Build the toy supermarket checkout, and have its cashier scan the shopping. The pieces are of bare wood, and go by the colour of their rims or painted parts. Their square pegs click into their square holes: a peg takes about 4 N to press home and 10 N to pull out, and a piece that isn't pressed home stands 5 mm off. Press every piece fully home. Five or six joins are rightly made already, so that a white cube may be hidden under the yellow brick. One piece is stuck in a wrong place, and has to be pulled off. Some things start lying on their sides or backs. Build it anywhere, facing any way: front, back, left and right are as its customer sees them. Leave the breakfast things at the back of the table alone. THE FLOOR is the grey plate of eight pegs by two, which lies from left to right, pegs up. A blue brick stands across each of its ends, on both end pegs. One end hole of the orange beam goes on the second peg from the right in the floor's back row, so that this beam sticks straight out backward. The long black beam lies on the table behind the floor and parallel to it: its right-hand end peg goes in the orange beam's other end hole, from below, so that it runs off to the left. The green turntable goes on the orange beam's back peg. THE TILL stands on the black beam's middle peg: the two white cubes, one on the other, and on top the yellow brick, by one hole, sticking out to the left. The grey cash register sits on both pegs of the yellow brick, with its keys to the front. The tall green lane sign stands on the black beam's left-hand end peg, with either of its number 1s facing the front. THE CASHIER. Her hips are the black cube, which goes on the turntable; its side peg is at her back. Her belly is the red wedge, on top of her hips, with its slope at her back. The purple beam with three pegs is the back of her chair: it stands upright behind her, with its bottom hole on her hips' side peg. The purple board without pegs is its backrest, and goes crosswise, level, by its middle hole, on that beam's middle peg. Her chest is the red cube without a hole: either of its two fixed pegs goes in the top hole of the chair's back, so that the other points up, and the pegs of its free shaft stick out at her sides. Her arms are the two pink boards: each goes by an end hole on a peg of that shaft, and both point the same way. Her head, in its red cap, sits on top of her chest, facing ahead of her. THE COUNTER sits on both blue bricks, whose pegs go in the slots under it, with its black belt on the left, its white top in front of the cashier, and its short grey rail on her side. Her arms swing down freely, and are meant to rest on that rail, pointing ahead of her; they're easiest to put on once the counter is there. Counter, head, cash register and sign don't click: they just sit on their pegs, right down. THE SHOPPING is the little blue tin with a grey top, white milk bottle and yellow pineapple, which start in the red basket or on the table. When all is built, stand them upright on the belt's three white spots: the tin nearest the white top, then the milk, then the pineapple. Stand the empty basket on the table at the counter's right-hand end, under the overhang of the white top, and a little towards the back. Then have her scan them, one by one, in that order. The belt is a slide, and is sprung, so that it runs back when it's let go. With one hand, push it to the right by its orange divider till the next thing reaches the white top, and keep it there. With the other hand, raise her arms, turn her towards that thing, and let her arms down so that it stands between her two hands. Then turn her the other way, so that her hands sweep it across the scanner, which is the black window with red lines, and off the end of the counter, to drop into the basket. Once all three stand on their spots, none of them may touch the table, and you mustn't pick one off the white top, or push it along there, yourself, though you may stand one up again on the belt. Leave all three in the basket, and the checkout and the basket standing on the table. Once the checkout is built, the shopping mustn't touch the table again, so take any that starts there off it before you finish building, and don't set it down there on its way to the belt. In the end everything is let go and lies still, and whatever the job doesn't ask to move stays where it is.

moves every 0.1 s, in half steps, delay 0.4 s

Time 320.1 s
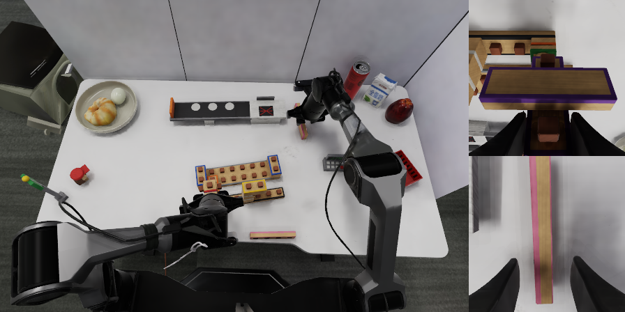C565 R554703375497599516599501511036 L482679305491588548402500483031

hold
L502506500498498500490
L504512498
L504516496
L502514496
L502510496
L500510498
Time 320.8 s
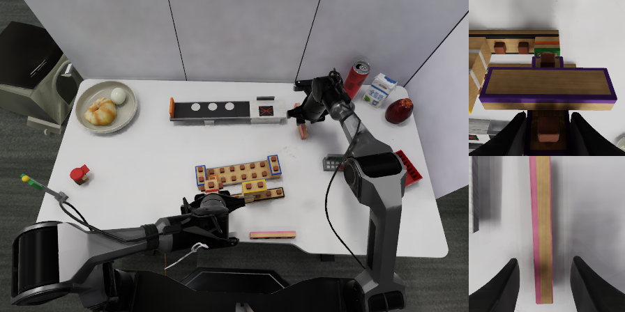C565 R554703375497599516599501511036 L482679305492587548401500483031

L498512496
L496514496
L496516496498498502490
L496516498
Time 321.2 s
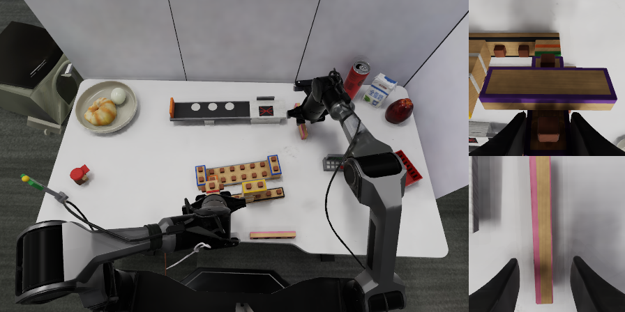C565 R554703375497599516599501511036 L483680305492588548401500483031

L496516498
L496512498
L496512496
L496512496
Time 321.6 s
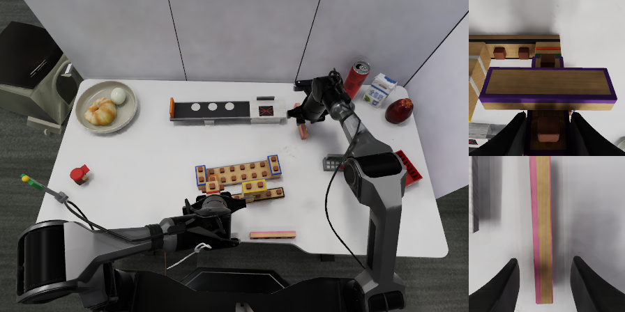C565 R554703375497599516599501511036 L483681305491588548401500483031

L496512498
L496512498
L496510496
L496510498
L496510498
L496510498
L496510498
L496510498
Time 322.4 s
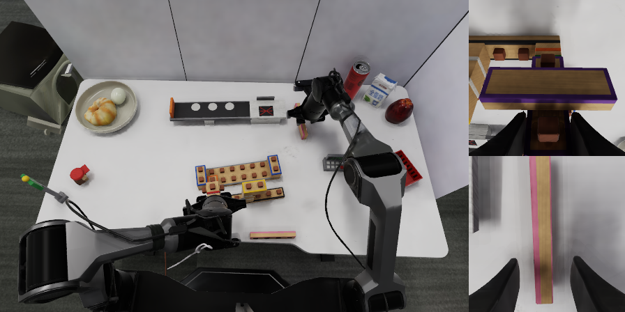C565 R554703375497599516599501511036 L483682305491587548402499482031

L496510498
L496510498
L496508498
L496510498
L496506500
L496500504498498498490
L496500504
hold
L496502502
L494502502
L496502502
L496502502
L498506500
L498512500
L498510500
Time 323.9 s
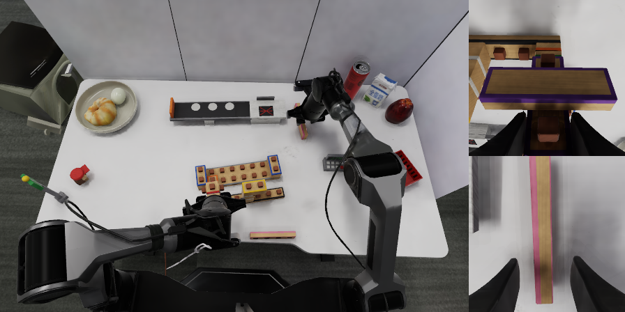C565 R554703375497599516599501511036 L483682305492588548402500482031

L498510500
L498510500
L498510500
L498510500
L498510498
L498510500
L498510500
L498510500
L498510498
L498510500
L498510500
L498510498
L500492496
L500474494500502504490
L500476494
L502478496
L500480498
L502482498
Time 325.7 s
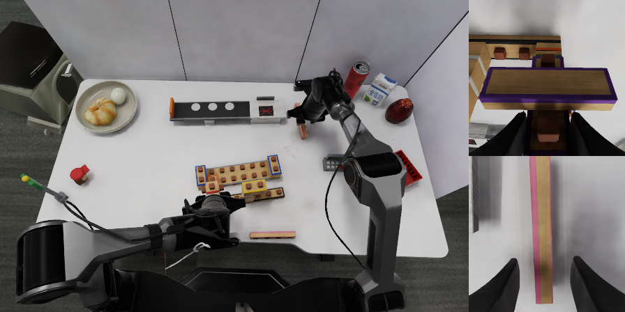C565 R554703375497599516599501511036 L483682305492588547402501482031

L502488498
L502496498
hold
hold
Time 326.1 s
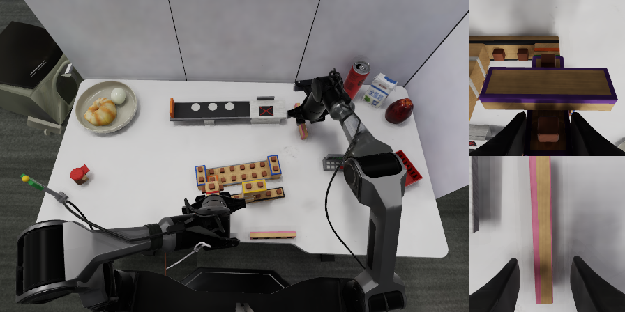C565 R554703375497599516599501511036 L483681305491588547402499483031

hold
hold
hold
hold
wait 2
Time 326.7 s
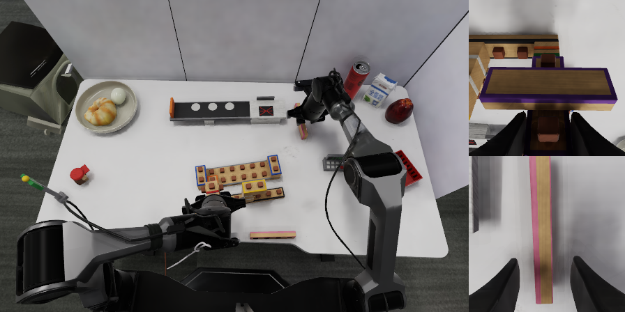C565 R554703375497599516599501511036 L483680304491588547402499483031

L496502504
L494506506500496498490
L496506504
L498504504
L498504504
L498508506
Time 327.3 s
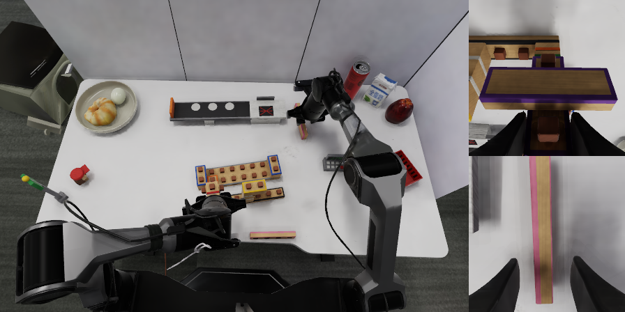C565 R554703375497599516599501511036 L483681304491588547402499482031

L498510504
L500510504
L500510504
L500512502
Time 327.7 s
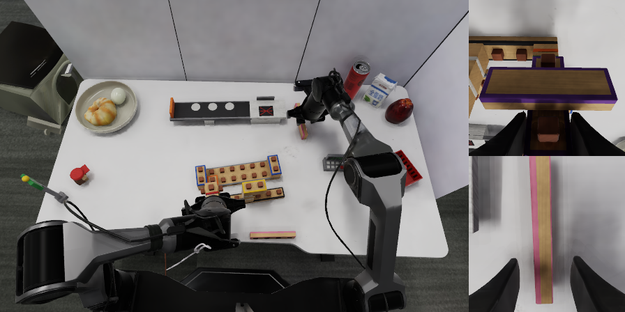C565 R554703375497599516599501511036 L482681304491588547402499481031

L500512502
L500512502
L500512502
L500512500
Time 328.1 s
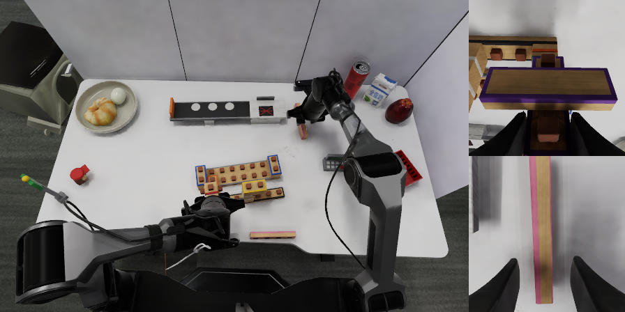C565 R554703375497599516599501511036 L482682304491588547402500481031

L500510500
L500510500
L498510500
L498510498
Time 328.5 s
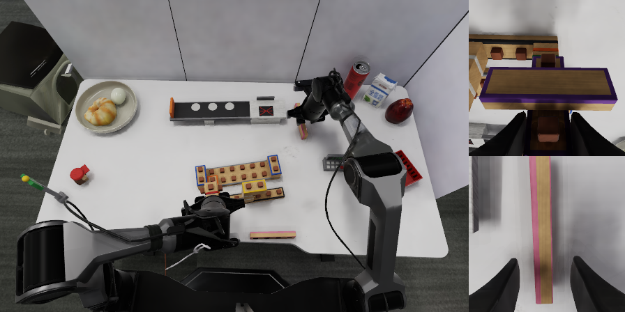C565 R554703375497599516599501511036 L482682304491588547402500481031

L500510498
L500510500
L498510500
L498510498
L498510498
L500510498
L500502498
L502496498496502502490
L502494498
L502496500
L502496500
L502500498
L502504498
L502506498
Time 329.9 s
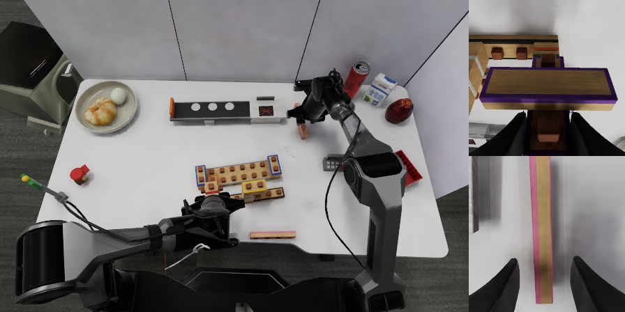C565 R554703375497599516599501511036 L482682305491587548402500482031

L500508498
L500510496
L500512496
L500512498
L500512496
L500512496
L500512496
L500512496
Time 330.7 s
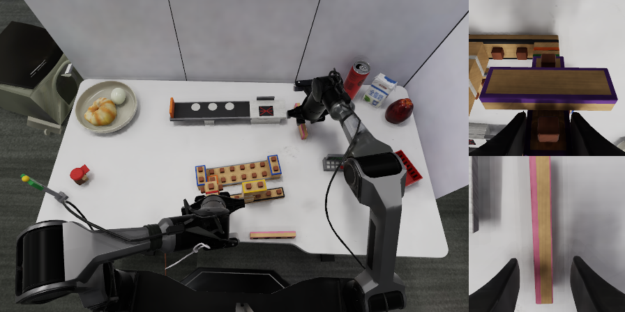C565 R554703375497599516599501511036 L482682305492588548402500482031

L500510496
L500510496
L500510496
L500510496
L500510496
L500510496
L500510496
L500510496
L500510496
L500510496
L500502496
L502494494496498500490
L502494494
L500496494
L500496496
L500496496
L502496494
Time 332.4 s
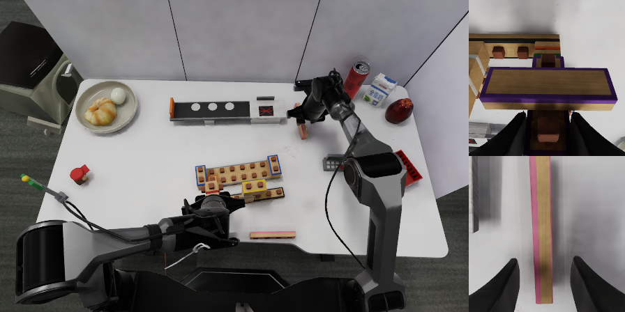C565 R554703375497599516599501511036 L482682305492587548402501482031

L502496494
L502496496
L500496496
L500496498
L500494500
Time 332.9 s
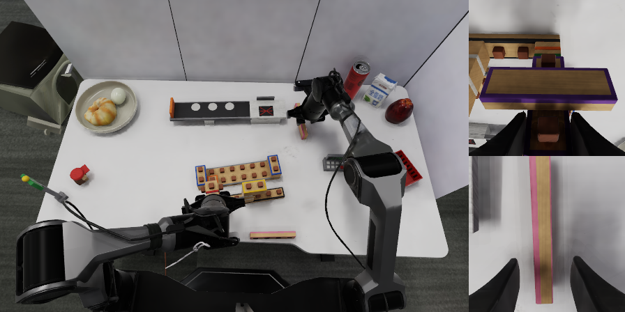C565 R554703375497599516599501511036 L483682305492588547402501482031

L498492500
L498494502
L498494502
L500498500
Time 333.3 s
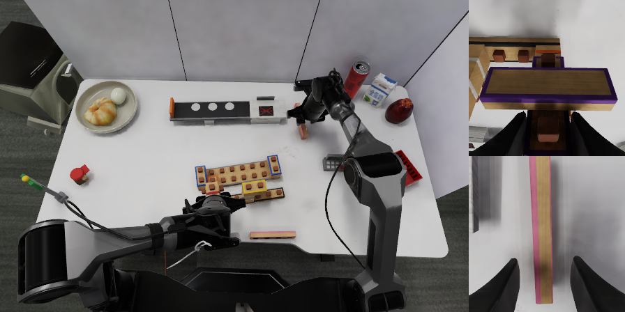C565 R554703375497599516599501511036 L483682304492589546402500481031

L500500500502502502490
hold
hold
L498502502
L496502502
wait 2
L498504500
L500508498
L500508498
L500508498
L500506500
L500506500
L500508500
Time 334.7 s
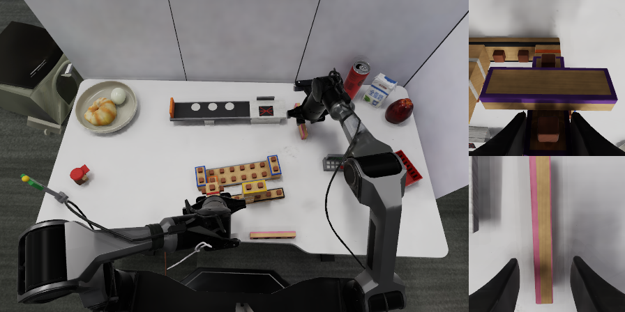C565 R554703375497599516599501511036 L483682304491588546402500482031

L500508500
L500506500
hold
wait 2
L498506498498498500490
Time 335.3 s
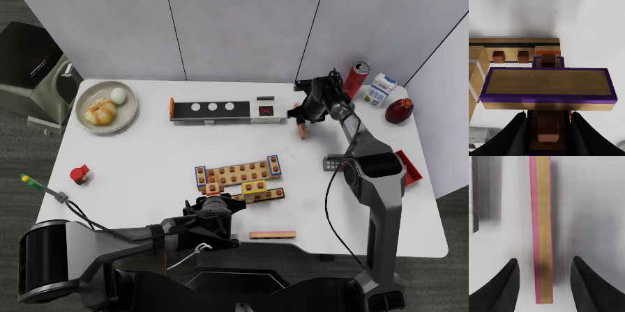C565 R554703375497599516599501511036 L483683304491588546402500482031

L496512496
L496516496498498502490
L494520494496498504490
L494522492496498504490
L492526493494498504490
L492522493496498504490
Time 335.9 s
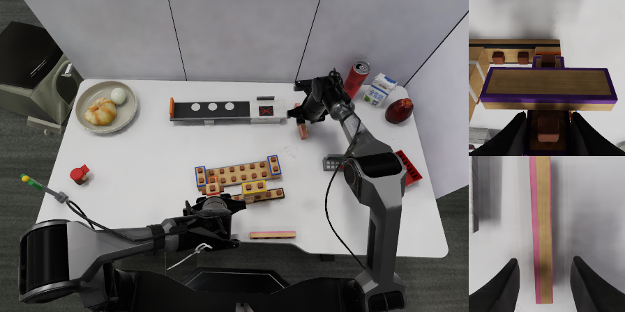C565 R554703375497599516599501511036 L483683304491588546402500482031

L492518494496498504490
L492518493496498504490
L492518493496500504490
L492518493496500504490
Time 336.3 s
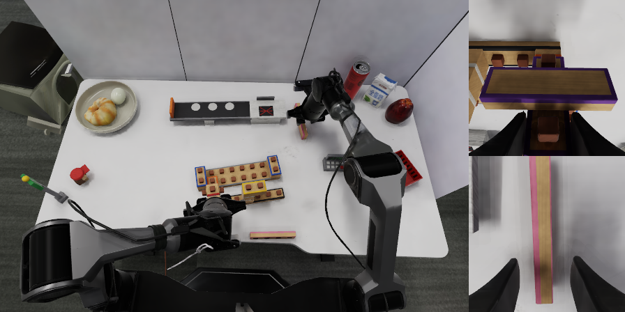C565 R554703375497599516599501511036 L483684304491588546402500481031

L492518494496500506490
L492518494496500506490
L492518494496500504490
L494512496
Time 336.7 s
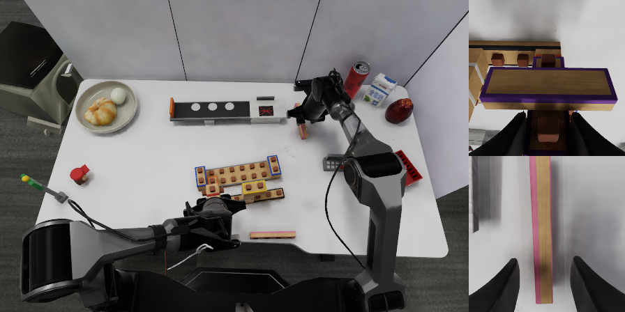C565 R554703375497599516599501511036 L483684304491588546402500481031

L498504500498500502490
L498500502500500500490
L500496504502502500490
L500496504
L500498504
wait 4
L496504500498500500490
L494510498496500502490
L492516494494500504490
L488518493492500506490
L485524491492498506490
L485528489491498509490
L485526489490496507490
L487524491490496507490
L487524491490496507490
L487524491490496507490
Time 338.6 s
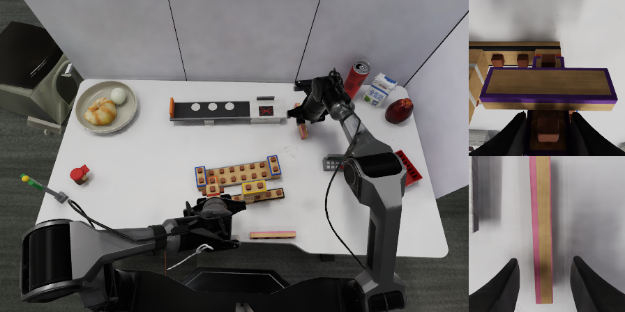C565 R554703375497599516599501511036 L483684304491588546402499482031

L487524491490496507490
L487524489492496506490
L485524489492496506490
L487524489490496507490
L490518493492496504490
L492512496494498504490
L494510498496498502490
L494506498498498502490
L496502500498498500490
L496500502
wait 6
L502500500500490500490
L504498498500480500490
L504498498500482500490
L502498500500488502490
L500500500500494502490
hold
L500500500498496500516
L500500500498496500516
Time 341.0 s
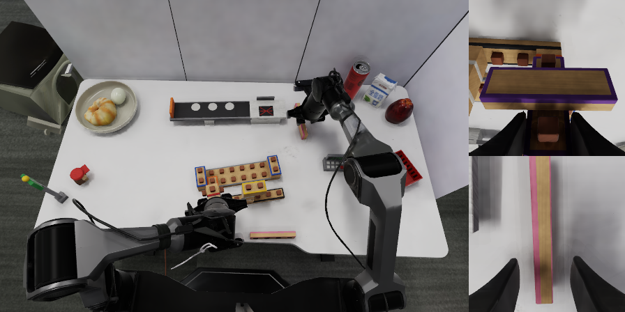C565 R554703375497599516599501511036 L483684304489588546403500476031

L500500500498496500513
L502494500
L502494500
L502496500
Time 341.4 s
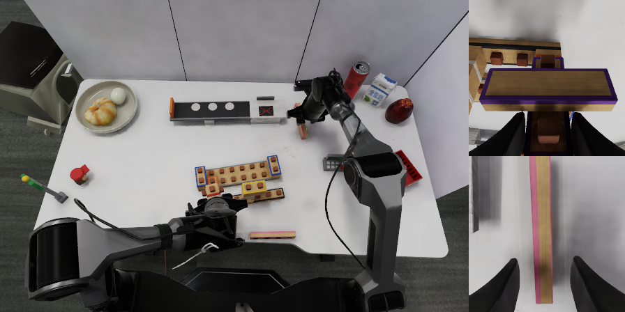C565 R554703375497599516599501511036 L483685304487588546403499475039

L502496500
R498520502 L504486496
R496534504 L504478492
R496538506 L504478492
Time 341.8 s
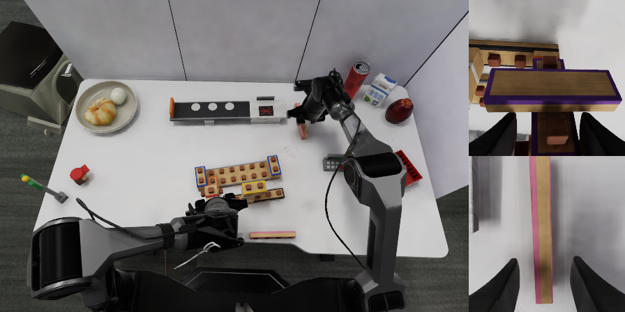C565 R554703375497599516599501511036 L483685304486588545403498474046

R496542504 L507472490
R498540502 L509466487504504498500
R498534502 L509464487504506496500
R498530502 L509466489504504496500
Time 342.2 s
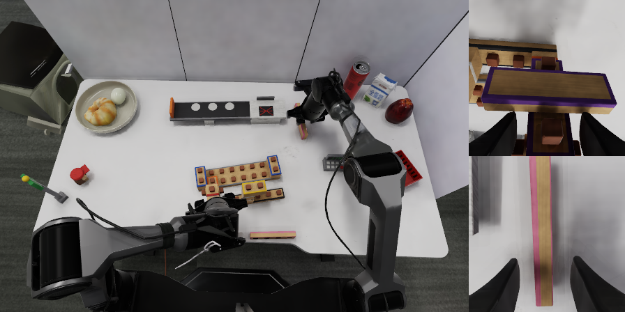C565 R554704375497599516599501511036 L483684303485589544404497472046

R500528502 L509468491504504496500
R500526502 L508470494
R500528502 L506476498
R500530502 L506480500
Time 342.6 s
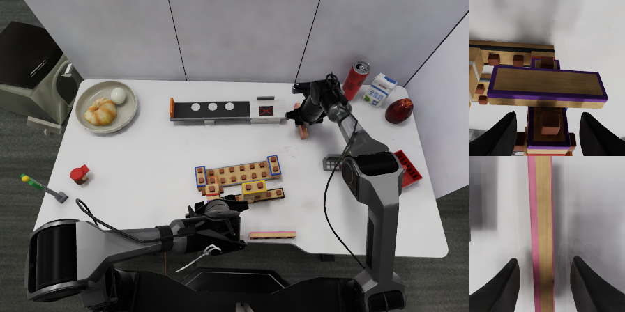C565 R554708376497599516599501511036 L483682301484589544404497472046

R500528502 L504484500
R500524500 L504484500
R500520500 L504484500
R500518500 L504484500
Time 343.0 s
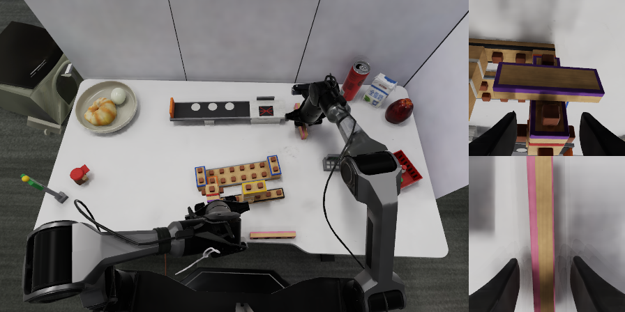C565 R553710376497599516599501511036 L484680300485588544404497473046

R500518498 L502488502
R500516500498500500464 L500492502
R500514500498500500464 L500496502
R500508498500500500479
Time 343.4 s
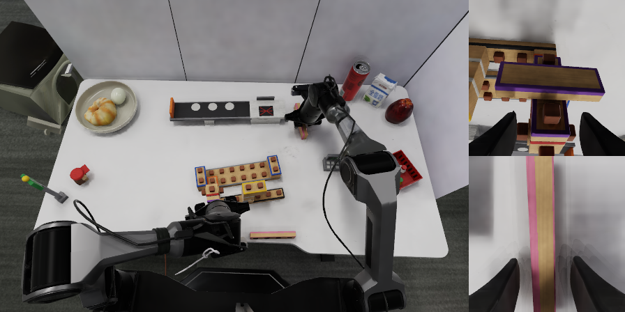C565 R553711377497599516599501511036 L484679300485589544404498473046

R500506500500500500486
R500506500500500502486
R500506500500500500486
R498504500
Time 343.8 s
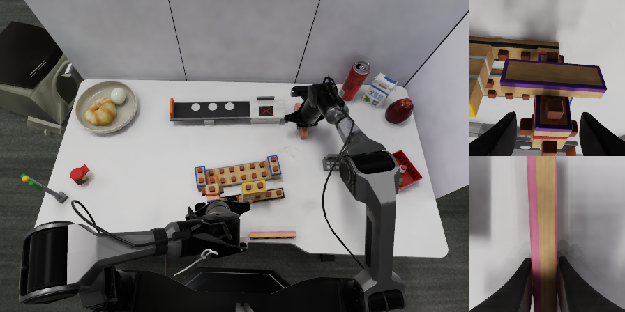C565 R553712376497599516599501511015 L485678300487589545403499474046

R498504500
R500504500
R500504500
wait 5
L496500498
hold
hold
L496500500
R500480500 L511484513501488490500
R500456500 L526468528503476478500
R513452485498484500490 L529466540502466472500
R524450468498468498490 L523474545500458472500
R531442456498454496490 L517486545496456472500
R539438450498452496490 L515490545494454474500
R537436450500450498490 L515492545494454472496
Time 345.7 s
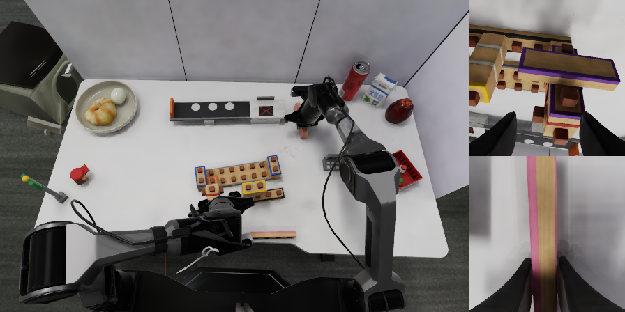C565 R553712376497599516599501512015 L488674302492588546405507469046

R535436450502450500490 L515494547496454472500
R531438448502450500490 L511496549496454474500
R529440446504450500490 L511498551496454472500
R527444442504450500490 L509498552496454472500
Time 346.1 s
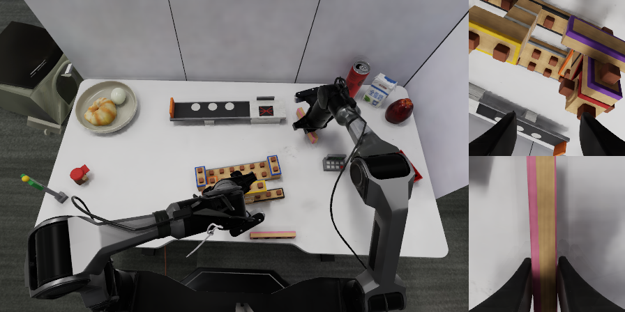C565 R559707369496599512594500534015 L491670310495589545417521449045

R526446440504450502490 L507498554496454472500
R524452436504450502490 L507498556496454472500
R522456435504450502490 L506500558496454470500
R520462431504448502490 L504502558498454470495
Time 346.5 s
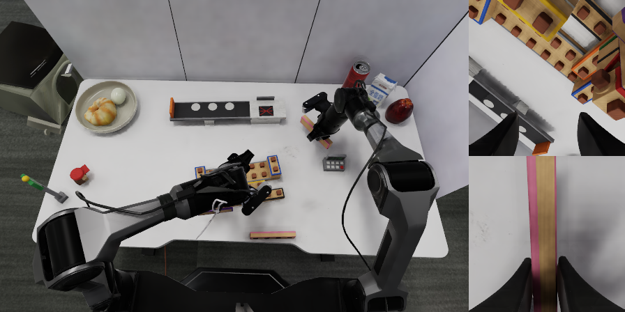C565 R564701360493599509581500559015 L493668318496590544436531430043

R520468431504448502490 L502502560498454470495
R518476427504450502490 L504500564500454470500
R515482425504450504490 L504500566500456470500
R511492421504452504490 L500500564500456470500
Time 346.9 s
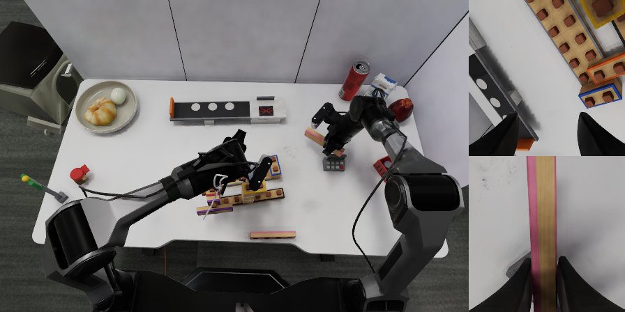C565 R569697349490599507561500579015 L492667327496591542460537416041

R509500421504452504490 L498502564502456470500
R507496443504466504490 L503502548503468476500
R505504448504468504490 L505502544503472476500
R504510442502470504490 L503502548503474476500
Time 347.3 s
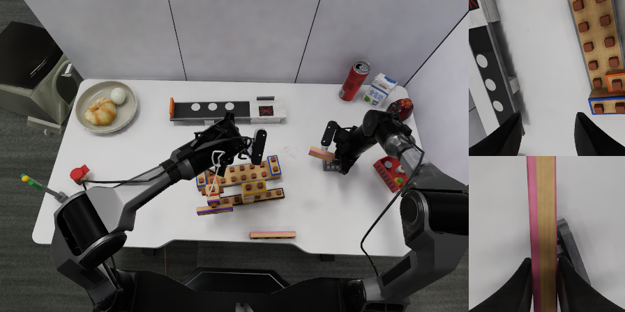C565 R573697336487599505536500593015 L491666336497591541488540409038

R504516436502468504490 L503502550503472476500
R502524434500472504490 L501502552505472476495
R500528436500474502490 L501502552505472476495
R500534436498476502490 L501502554506472474500
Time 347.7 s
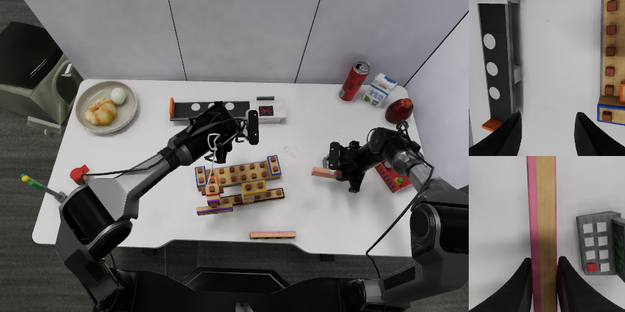C565 R574700325485599503516500599015 L488667343497592540509540409038

R499520456500482502490 L507500544507480478500
R499502480502490504490 L501500554509474475500
R498488496 L496500566508466471500
R498484502 L491502575510460467500
